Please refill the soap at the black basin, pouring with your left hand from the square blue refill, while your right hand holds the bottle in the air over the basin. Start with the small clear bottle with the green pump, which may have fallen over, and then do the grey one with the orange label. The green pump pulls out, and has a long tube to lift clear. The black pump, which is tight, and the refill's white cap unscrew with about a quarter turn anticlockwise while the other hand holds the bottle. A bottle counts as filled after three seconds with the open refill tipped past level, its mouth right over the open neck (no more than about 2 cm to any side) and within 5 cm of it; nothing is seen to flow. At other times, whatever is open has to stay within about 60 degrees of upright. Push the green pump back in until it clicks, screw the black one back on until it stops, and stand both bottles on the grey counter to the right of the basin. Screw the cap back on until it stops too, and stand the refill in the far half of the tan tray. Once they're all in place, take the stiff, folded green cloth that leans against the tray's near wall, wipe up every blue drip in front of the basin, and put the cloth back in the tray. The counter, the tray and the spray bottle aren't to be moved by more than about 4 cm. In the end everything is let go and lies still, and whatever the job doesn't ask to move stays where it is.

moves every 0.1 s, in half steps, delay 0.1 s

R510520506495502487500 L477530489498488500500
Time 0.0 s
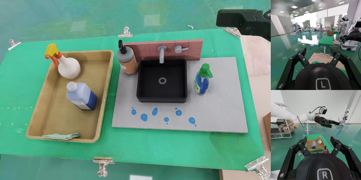C560 R515543311405505530530495595096e610547232 L495537353594505534533507406096e390544268

R517538513490502475500 L456560477494478501500
R529552518488504464500 L435588467492476502500
R533562519485504458500 L427588467493478497500
R535564521486502456500 L426596463493478495500
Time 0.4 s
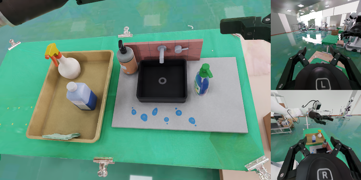C560 R518551313408525530531498595096e612540236 L486550348589506546546504411096e384550251

R535564521486502456500e508426545 L428596461494478493500
R531562520486502456500e501424549 L428596461494476491500
R536562523486504454500 L428594461494472491500
R533560521486502454500 L428594461494468493500
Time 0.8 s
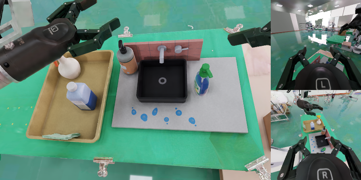C560 R526565317422556528533500594096e613526245 L471570340580504560560500420096e384558228

R529560520486500456500 L428594463495466495500
R529562520484500456500e462432568 L426596463495462497500
R527562519484500456500e455430565 L424596462493458497500
R525550519488502464500 L424598462491456498500
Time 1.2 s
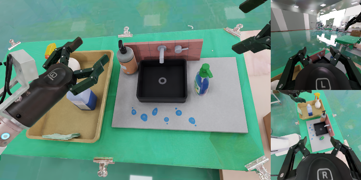C560 R533579321444580521535500594096e606515259 L456589332563504578578498437096e396565204

R520542514489500470500 L424596462490456500500
R511524506494500483500 L424598462486456503500
R500506502e497472503 L425600459485456505500
Re506470490 L427598459483458506500
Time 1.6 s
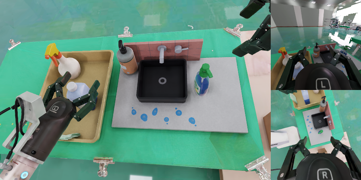C560 R536586323459590516536500593096e599508267 L441609324536512593593496465096e415568187

R503498503 L425600457480458504500e576494456
L425596459480458504500e537484465
L429598458480458500500
Re505474493 L438590460479464497500
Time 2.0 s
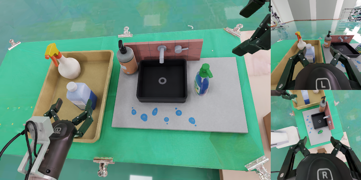C560 R536585324459590517536499593096e600505266 L425628316506524597600500494096e428567178

Re504468491 L443580463480468494500
R503496503 L471542480491482496500
L492514493497494495500
hold
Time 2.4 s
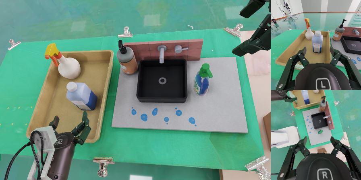C560 R536585324459590516536499593096e600502265 L417640311490534593599499511096e428566177

hold
hold
hold
hold
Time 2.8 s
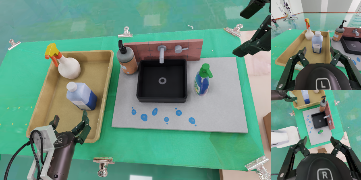C560 R537586323459590516536500593096e600501265 L417640311490534593599499511096e428566177

hold
hold
L495512513498510500500
L490522527496520501500
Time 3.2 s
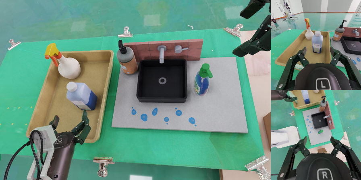C560 R537585323459590516536500593096e601501265 L417641311492535593600499510096e425566178

L482526547495530503500
L483532555493536504500
L485532563495532505500
L492532565497526505500
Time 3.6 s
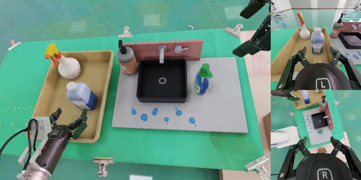C560 R537585323459590516536500593096e601501265 L413648320510540591599498490096e405566191

L506528566498516502500
L510522565500506502500
L516518554
L513520542
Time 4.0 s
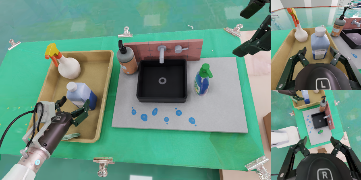C560 R537585323459590516536500593096e601501265 L413654332517541590598500481096e398568208

L513516530
L514508526
L509502514502500500460
L508498507502500500460
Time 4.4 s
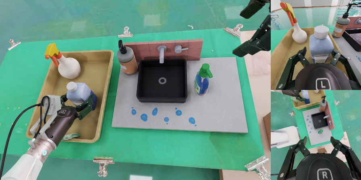C560 R537585323459590516536500593096e601501265 L415657338517541590598500481091e400571214

L504500501500502500460
L502498502500502500460
L502498502500500500460
L502498502500500500460
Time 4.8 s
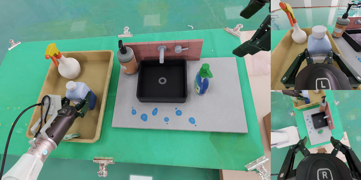C560 R537585323459590516536500593096e601501265 L415657338518541589598499481062e400572214

L504498501500500500460
L502500502500500500460
hold
hold
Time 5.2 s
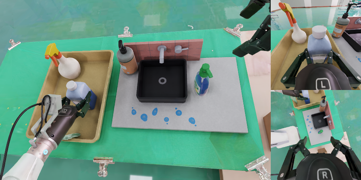C560 R537585323459590516536500593096e600501265 L415657338517541589598500481062e400571213

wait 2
R488502521497518503500 L502472500
R475504542493536506500 L500444500
R459506562492552510482 L498408502
R452508572490562510482 L498392502502502502490
R450510579490566510469 L534404497509512504490
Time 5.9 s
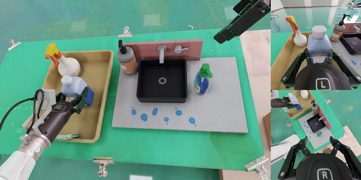C560 R531586333460588524564508576087e597501268 L416644338518541589598499481062e395566206

R446508582490566510478 L561430489513518505490
R446506580490564510486 L600446482518526508490
R447506577490560510500 L621450481523530509490
R457504563493548508500 L631454481525530509490
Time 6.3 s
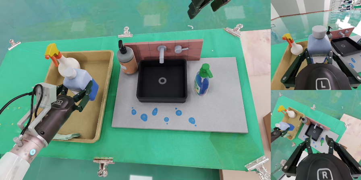C560 R522587350468588535592520534061e588499275 L431631336529533590594507467062e393563202

R464504549495538505500 L628452488525528509490
R479502525496518501500 L630454506523528509490
R489500506 L631458520523526509490
L623464547519524510490
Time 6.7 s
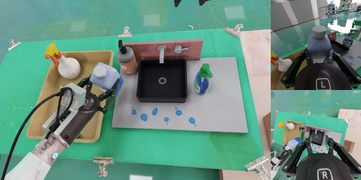C560 R516588358473588539596524512061e578497280 L457623335545523587585520451061e398567205

L616474562513522512490
L606478581509518514490
L605482585507518515490
L603482588503516516490
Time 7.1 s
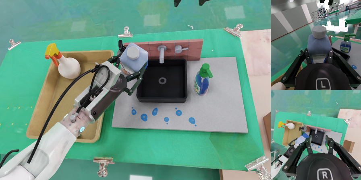C560 R516588358473588539596524512061e577497281 L481620348555521581574532441061e402573222

L601484588502514520490
L598482583501512522490
L596482581501508522490
L578484567503508514490
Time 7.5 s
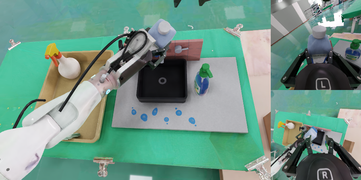C560 R516588358473588538596524512061e577497281 L501618365559529575563542435061e406572246

L564486549504510507490
L530494526503506503490
L514490509
L504498499
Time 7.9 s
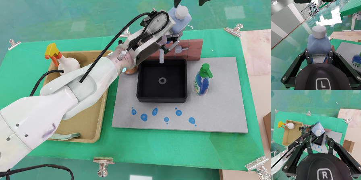C560 R516588358473588538596524512061e577497281 L510616374560532573557547433061e411569261

L502494502
L502494502
L502494502
L502494502
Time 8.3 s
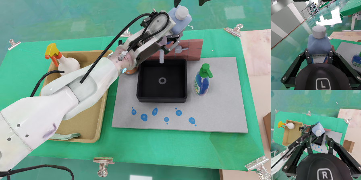C560 R516588358473588538596524512061e577497281 L511617374561531573557546433061e412569260

L502496500
hold
hold
hold
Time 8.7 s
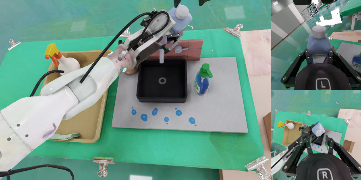C560 R516588358473588538596524512061e577497281 L511616374561531573557547433061e412569260

hold
R496520509500500502494
R494538518500500502494
R491546516500500500493
R489542515
R490530512
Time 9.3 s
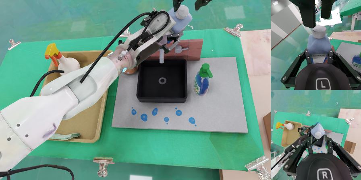C560 R515594361473588539596525512054e576501282 L511616374561531573557547433061e412569260

R493524508
R495512505500500500460
R498506500500500500460
R500502500500500500460
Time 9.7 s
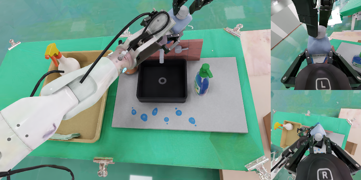C560 R513598362473588539596525512037e574503283 L511616374561531573557547433061e412569260

R500502500500500500469
R500502500500500500469
R500502500500500500469
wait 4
R500502500511464485490
R500502500522430471490
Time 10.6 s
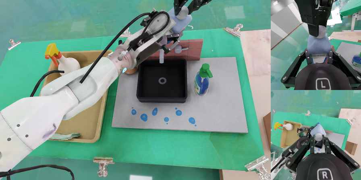C560 R513598362473588539596522518032e574504283 L511616374561531573557547433061e412569260

R502500500525422466490
R502500500527420465490
R502500502525420466490
R502500502525422466490
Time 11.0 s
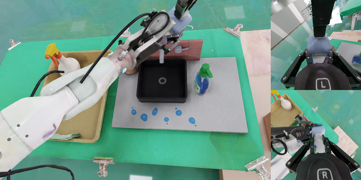C560 R513598362472588539570491571032e574504283 L511616374561531573557547433061e412569260

R502498502519442473490
R504498501513460483490
R504496501511468485490
R504496499511468485490
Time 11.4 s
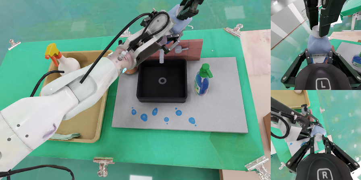C560 R514598362472588539533471590032e574504283 L511616374561531573557547433061e412569260

R504494499511466485490
R504494501511468485490
R504492499511468485490
R506490499511466485490
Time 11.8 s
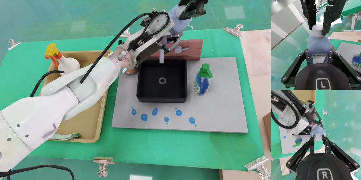C560 R514597362472588539506461592032e575504283 L511616374561531573557547433061e412569260

R507484496506482490490
R507480496
R509474494 L497504503
R510472490 L497506503
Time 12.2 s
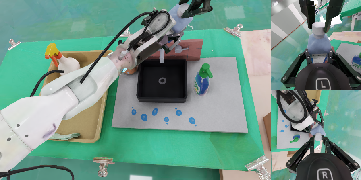C560 R515595361472588539493458590032e576502282 L511615373561531573557547433061e412569260

R507480494 L496504501
R504490499
R500494500
R500494502 L498504500
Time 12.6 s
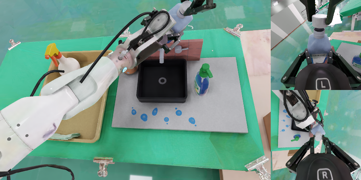C560 R516593360472588539493458590032e577501281 L511616374561531573557547433061e412569261

R500494502 L498504500
R500496500
hold
hold
hold
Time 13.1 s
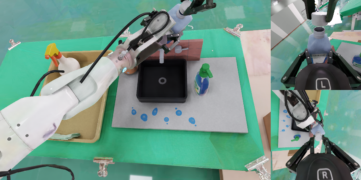C560 R516592360472588539493458590032e577500281 L511616374561531573557547433061e412569260

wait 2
R508490490
R514482479498502500490
R524506460491508498490 L485504477497496497490
R531534444487514495490 L468510456494492493490
R542560421481518490490 L442522431495490487490
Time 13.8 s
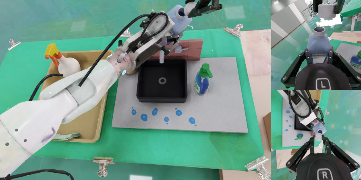C560 R519592354474589537497461592032e580499280 L510616370560531574560544433061e411571256

R552570409477522489490 L425524418498490480490
R553582404475520489490 L406534418493484477490
R551590405475520491490 L394536429489476476490
R546600410475520491490 L386538445484470475490
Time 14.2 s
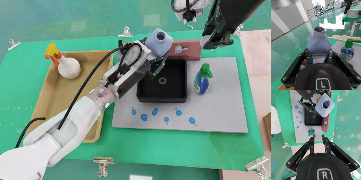C560 R528606336485596525510476597032e581501279 L493622355556526579572531438061e407576232

R543604417475518491490 L385538454480470474490
R540612420477516491490 L379540463478468474490
R535614425480516492490 L380542465478468474490
R531616428484516493490e500580498 L408554473478472482490
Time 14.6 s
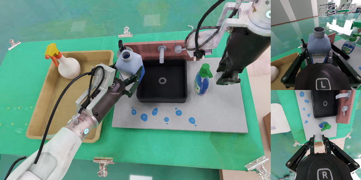C560 R538627320494599511523491597032e582510280 L469631346543529586588508454061e407576214

R531616428486516493490e502584491 L435568482478478493490
R530614430489512494490 L469572490487488497490
R525610439491512496490 L489572496
R516598462493508497490 L502558502
